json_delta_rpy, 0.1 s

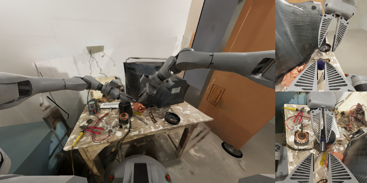R 416 4 254, 30 51 -81, 95 -7 30, 42. L 434 74 232, 9 -87 -48, -100 -9 -4, 19. Base. Camera -121 26 589, 89 -1 -45, 0 -100 1

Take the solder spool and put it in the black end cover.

{"right": {"position": {"x": 0.7, "y": 5.3, "z": 1.2}, "rotation": {"roll": 0.0, "pitch": 0.0, "yaw": 0.2}, "grip": 0.36}, "left": {"position": {"x": 0.1, "y": -0.5, "z": 1.0}, "rotation": {"roll": -0.2, "pitch": 0.1, "yaw": 0.1}, "grip": 0.12}}
